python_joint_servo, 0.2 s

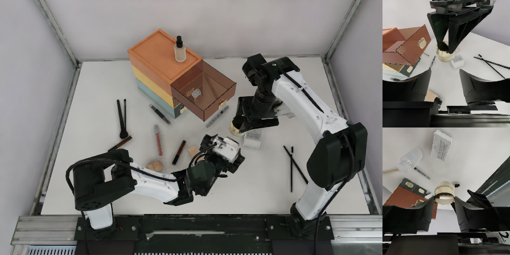R joints 23 100 94 -81 -2 107, 295 -135 190, 4 6 -100, -99 -10 -5, 55. L joints -74 102 41 56 -43 6, 233 -84 160, 85 -52 -5, -52 -84 -15, 79. Camera -173 7 949, 51 3 -86, 0 -100 -3
right.servo_j([0.404, 1.738, 1.644, -1.416, -0.043, 1.870])
right.gripper.move(0.055)
left.servo_j([-1.296, 1.781, 0.719, 0.981, -0.744, 0.112])
left.gripper.move(0.079)

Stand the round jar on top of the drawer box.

right.gripper.move(0.040)
left.servo_j([-1.292, 1.786, 0.724, 0.977, -0.738, 0.111])
left.gripper.move(0.080)
